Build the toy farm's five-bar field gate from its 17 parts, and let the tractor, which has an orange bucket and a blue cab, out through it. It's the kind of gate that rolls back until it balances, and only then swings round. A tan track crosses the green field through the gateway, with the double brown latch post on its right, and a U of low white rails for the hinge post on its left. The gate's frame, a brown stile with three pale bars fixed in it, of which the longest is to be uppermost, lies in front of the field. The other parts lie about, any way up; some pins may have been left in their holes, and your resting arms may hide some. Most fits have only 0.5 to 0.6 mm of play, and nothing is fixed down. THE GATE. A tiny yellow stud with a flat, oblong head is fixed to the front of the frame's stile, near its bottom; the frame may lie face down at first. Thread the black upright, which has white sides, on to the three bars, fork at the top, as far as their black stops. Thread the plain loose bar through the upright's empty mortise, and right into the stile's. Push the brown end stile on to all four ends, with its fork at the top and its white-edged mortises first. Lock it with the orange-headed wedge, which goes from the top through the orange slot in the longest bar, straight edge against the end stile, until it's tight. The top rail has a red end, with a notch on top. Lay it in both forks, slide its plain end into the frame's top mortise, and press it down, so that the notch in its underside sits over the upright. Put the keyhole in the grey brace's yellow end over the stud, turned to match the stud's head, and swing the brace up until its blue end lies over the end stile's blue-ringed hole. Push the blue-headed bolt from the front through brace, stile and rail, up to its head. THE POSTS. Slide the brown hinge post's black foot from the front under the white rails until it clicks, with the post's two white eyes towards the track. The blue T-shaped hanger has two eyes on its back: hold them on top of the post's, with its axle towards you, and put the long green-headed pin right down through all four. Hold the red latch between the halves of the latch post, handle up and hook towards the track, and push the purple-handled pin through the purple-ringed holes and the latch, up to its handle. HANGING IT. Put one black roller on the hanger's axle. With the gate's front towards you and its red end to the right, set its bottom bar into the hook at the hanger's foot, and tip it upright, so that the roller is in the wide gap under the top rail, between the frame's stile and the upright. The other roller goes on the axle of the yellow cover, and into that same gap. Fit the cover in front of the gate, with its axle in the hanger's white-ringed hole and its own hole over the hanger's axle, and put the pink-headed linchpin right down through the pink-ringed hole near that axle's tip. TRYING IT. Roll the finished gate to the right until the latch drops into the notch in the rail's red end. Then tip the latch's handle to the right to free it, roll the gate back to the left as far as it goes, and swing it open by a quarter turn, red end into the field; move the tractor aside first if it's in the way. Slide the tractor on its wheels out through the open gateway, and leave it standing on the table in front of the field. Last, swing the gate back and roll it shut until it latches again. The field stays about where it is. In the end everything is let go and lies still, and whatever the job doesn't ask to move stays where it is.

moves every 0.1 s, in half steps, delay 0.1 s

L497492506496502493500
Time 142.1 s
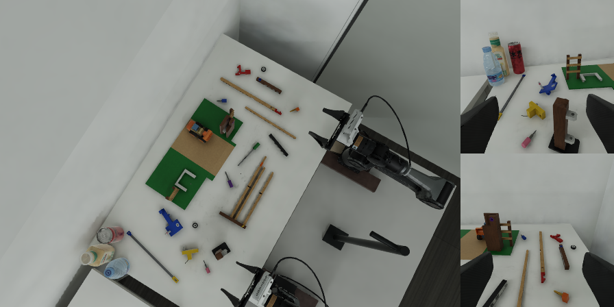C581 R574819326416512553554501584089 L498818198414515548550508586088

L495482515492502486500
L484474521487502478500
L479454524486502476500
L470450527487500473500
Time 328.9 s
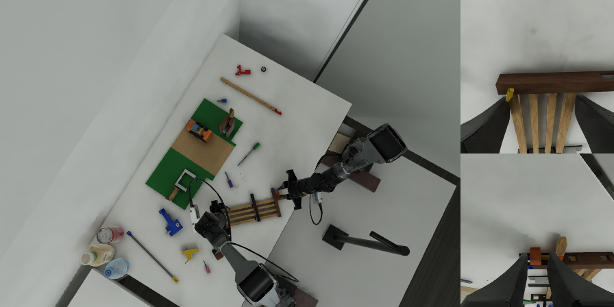C581 R546857268452587489519499402019 L493862242523597507477499597065

R499492487 L507500500
R500492484501496502500 L507500500
R501494481501496502500 L507500500
R501496486 L507500500
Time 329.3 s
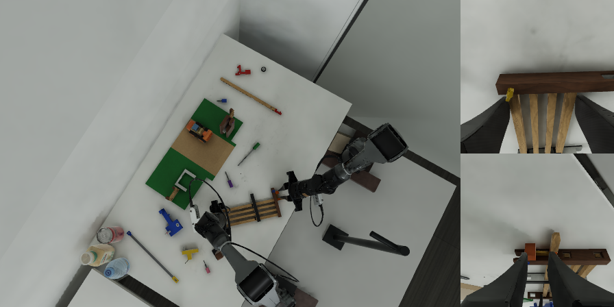C581 R546857266452587489521499402019 L493862242523597507477499597065

R499498491500498500538 L507500500
R496498498500500500538 L507500500
R497498499500500500524 L507500500
R497500499500502500505 L507500500
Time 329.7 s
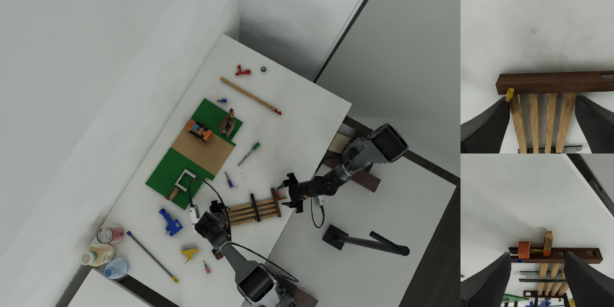C581 R546856264451587488523500403054 L493862242523597507477499597065

L507500500
L507500500
L507500500
L507500500
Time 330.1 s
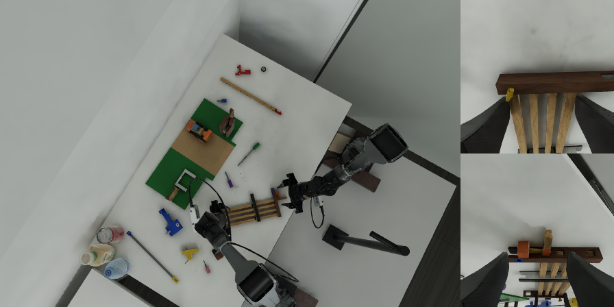C581 R546856264451587488523500403057 L493862242523597507477499597065

L507500500
L507500500
L507500500
L507500500
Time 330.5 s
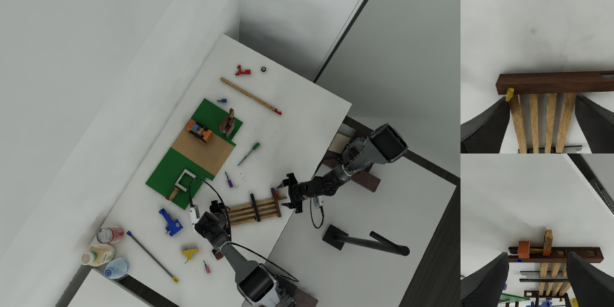C581 R546856264451587489522499402057 L493862242523597507477499597065

L507500500
L507500500
L507500500
L507500500
L507500500
L507500500
L507500500
L507500500
R498502501 L507500500
R496506500498498501500 L507500500
R495510499 L507500500
R495514499497498502500 L507500500
R499518498 L507500500
R502522499 L507500500
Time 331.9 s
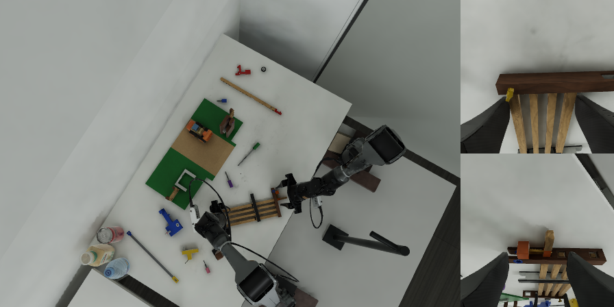C581 R545857264450586488523500403057 L493862242523597507477499597065

R504522502 L507500500
R505520504 L507500500
R506516506 L507500500
R507514508 L507500500
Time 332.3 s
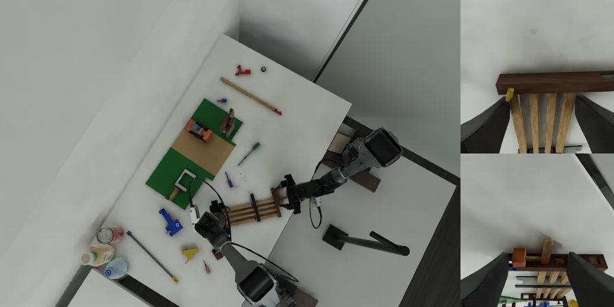C581 R544860263450585487524499403057 L493862242523597507477499597065

R507510508 L507500500
R505508509 L507500500
R505506509 L507500500
R505506509 L507500500
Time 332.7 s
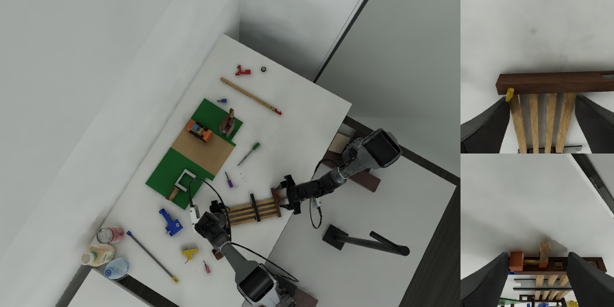C581 R545861263450585486524498403057 L493862242523597507477499597065

R505506509501502497495 L507500500
R505504509501502497495 L507500500
R503502505501500497490 L507500500
R502502503500500500490 L507500500
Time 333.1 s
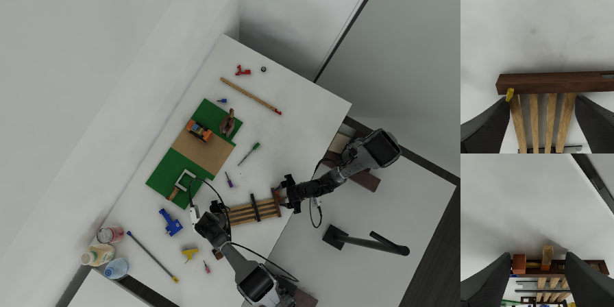C581 R545861263450586486524498403052 L493862242523597507477499597065

R503500501500500500490 L507500500
R502498499500502500490 L507500500
R499498498500500500490 L507500500
R499498498500500500490 L507500500
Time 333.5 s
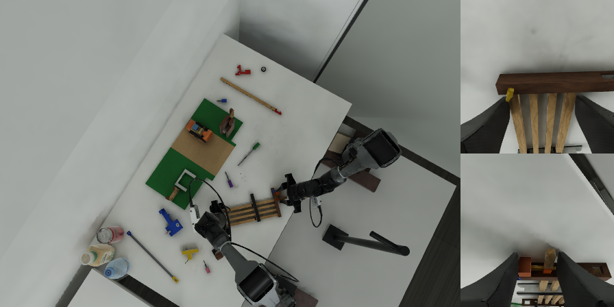C581 R546862264451586487523498403035 L493862242523597507477499597065

R498496497499500503490 L507500500
R498496497499500503490 L507500500
R497498499501500502490 L507500500
R497498502501500502490 L507500500
